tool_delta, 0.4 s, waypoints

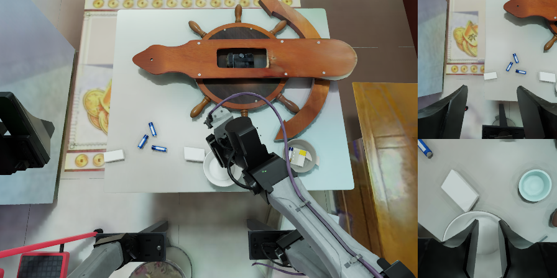R 34 675 135, -48 74 47, 77 11 62, 26. L -273 334 99, -7 61 79, 100 8 3, 63. Camera 768, 1 97 23, 100 -1 0

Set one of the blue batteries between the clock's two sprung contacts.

R578387580533500450505 L500500500500500500501
